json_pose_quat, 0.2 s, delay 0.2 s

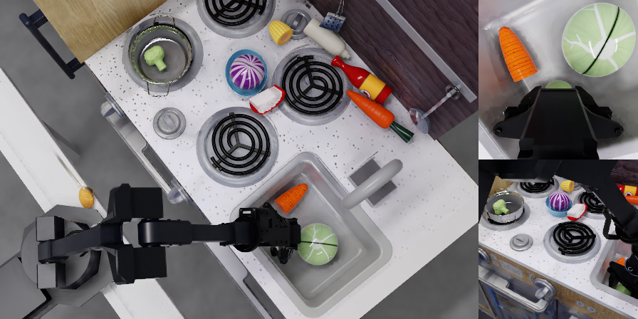R 283 -171 -48, 3 4 -100, -35 -93 -5, 44. Camera 191 -192 1027, 11 14 -98, 79 -61 0
{"arm": {"position": [0.283, -0.171, -0.048], "rotation": [0.023, -0.983, 0.180, -0.010], "gripper": 0.044}}

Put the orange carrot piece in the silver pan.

{"arm": {"position": [0.291, -0.171, -0.020], "rotation": [0.035, -0.987, 0.148, -0.044], "gripper": 0.037}}
